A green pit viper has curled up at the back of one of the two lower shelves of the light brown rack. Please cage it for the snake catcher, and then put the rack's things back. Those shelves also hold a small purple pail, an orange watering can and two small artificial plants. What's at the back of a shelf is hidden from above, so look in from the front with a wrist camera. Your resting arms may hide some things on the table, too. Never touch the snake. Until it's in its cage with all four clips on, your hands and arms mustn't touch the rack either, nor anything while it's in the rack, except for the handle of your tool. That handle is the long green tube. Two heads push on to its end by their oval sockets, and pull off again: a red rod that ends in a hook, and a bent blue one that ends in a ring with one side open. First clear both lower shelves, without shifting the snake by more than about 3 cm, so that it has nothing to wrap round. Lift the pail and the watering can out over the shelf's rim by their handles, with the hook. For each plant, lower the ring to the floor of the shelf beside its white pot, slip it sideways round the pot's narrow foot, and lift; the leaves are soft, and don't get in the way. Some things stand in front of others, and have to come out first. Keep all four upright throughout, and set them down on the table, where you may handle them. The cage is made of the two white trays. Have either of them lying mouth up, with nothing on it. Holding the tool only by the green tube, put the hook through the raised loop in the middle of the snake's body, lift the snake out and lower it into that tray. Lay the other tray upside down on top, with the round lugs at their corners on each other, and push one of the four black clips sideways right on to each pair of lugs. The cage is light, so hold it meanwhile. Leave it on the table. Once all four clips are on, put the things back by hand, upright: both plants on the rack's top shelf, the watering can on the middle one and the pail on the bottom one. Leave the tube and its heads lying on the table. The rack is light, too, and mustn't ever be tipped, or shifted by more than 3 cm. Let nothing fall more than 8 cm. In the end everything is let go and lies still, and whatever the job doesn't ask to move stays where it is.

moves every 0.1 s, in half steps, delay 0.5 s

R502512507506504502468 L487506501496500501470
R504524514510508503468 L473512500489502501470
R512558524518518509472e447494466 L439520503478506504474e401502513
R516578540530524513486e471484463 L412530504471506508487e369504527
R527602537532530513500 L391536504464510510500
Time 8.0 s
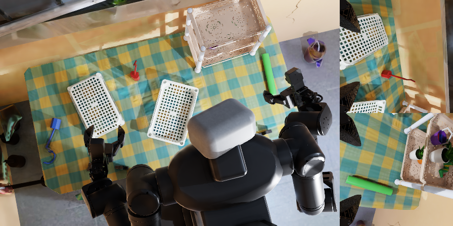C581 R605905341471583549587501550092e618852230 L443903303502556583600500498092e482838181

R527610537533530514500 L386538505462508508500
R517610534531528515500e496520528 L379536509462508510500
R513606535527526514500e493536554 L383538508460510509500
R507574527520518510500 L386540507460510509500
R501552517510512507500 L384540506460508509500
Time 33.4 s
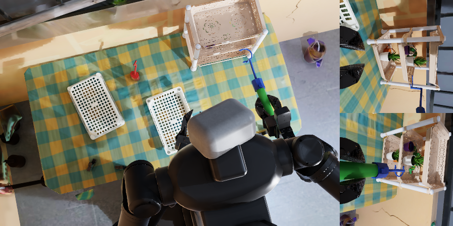C581 R591887325481560578596493529030e653803221 L530917316530521593595500469025e472854199

R488496540
R488496540
R491498539
R489500537
R490502535e507532540
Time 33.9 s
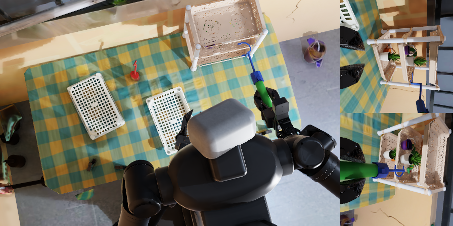C581 R589887333481561577595493529030e656811226 L530917316530521593595500469025e472854199

R490512528e506528537
R491520524
R491532516
R492536514
R491538510
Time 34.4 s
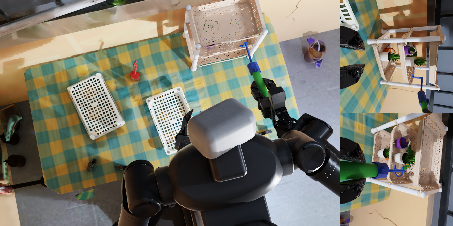C581 R586887342481560578596493529030e656821233 L530917316530521593595500469025e472854199

R491536510
R492528506
R494518505
R495508503
R498504501
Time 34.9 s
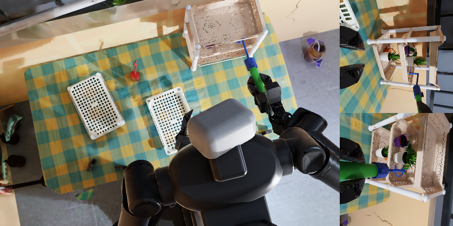C581 R584894347481560578595492529030e656827239 L530917316530521593595500469025e472854199

R498504499
R501504498
hold
hold
hold
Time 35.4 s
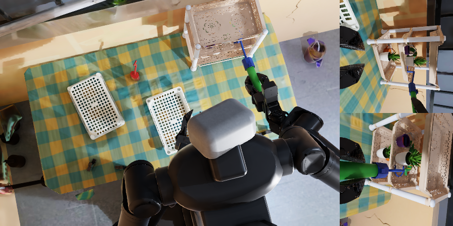C581 R583897348481560578595492529030e654830241 L530917316530521593595500469025e472854199

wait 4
R498502499
R494502500
R488504499
R486504498500498500490
R483504495
R479502494
R477500493
R476498495
R476498495
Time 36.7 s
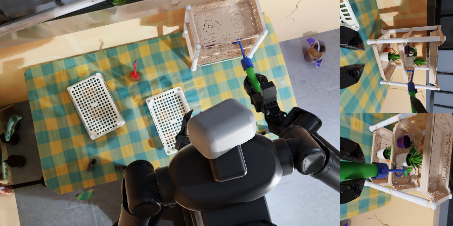C581 R581898347480560578595493530030e653832241 L530917316530521593595500469025e472854199

R474496495
R475496493
R474498495
R482490497
R488482499
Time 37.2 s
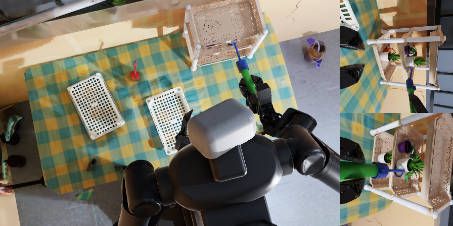C581 R577899346481560578595492530030e652834241 L530917316530521593595500469025e472854199

R494474500
R499472504
R501472502
R500476500
R500482500
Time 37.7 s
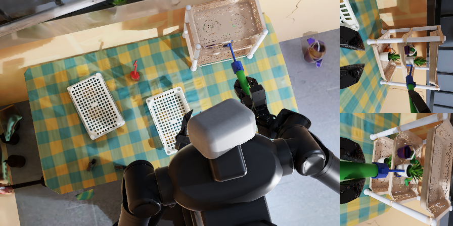C581 R573898345480560577595493530030e650837242 L530917316530521593595500469025e472854199

R499486502
R499490502
R499492502
R499494502
R499496502
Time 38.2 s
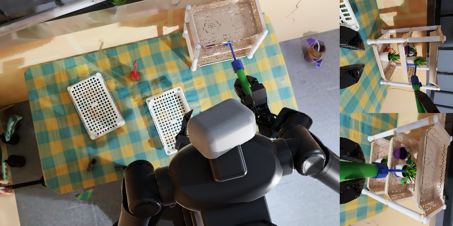C581 R572893345480560577595493530030e650836242 L530917316530521593595500469025e472854199

R499496502
R499496502
R499496502
R499496502
R499496502
R499496502
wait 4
R500494500
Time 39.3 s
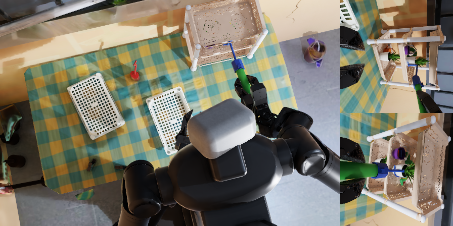C581 R572892345480560578595493530030e651836242 L530917316530521593595500469025e472854199

R501490498
R501478496502500499490
R502470494
R502466492502498501490
R507468492
R511482482500496500490
R514494479500494500490e533448495
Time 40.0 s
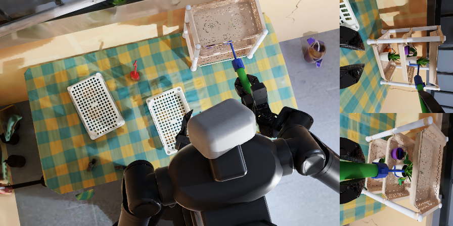C581 R573888344481559578595492530030e652835242 L530917316530521593595500469025e472854199

R518502474500494500490e535440495
R519506470498492499490
R522510469497492497490
R522506473499494498490
R520504473498494499490
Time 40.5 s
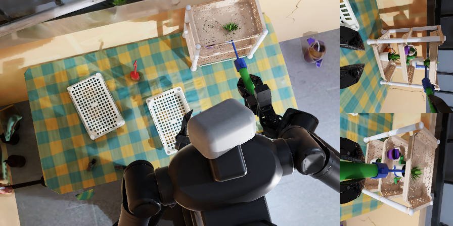C581 R575882342478557579594492532030e655827240 L530917316530521593595500469025e472854199

R521506471498494499490
R521506471498494499490
R523508471498494499490e511442491
R525508472499494498490e509442492
R523510469497492497490
